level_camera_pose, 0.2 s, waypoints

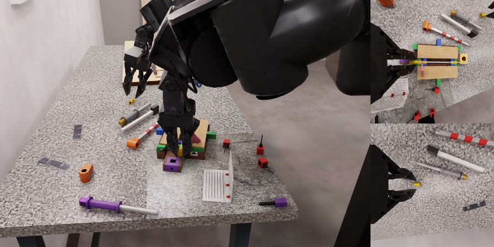R -200 461 1072, -27 96 5, -94 -28 19, 30. L -12 456 679, 4 97 26, 99 0 -15, 15. Camera 499, 0 48 88, 100 0 0
R450615518473596505406472519030 L497614420504597526599500485015

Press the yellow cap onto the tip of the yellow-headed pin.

R450616517473596505406473519028 L497614420504597526599500485000
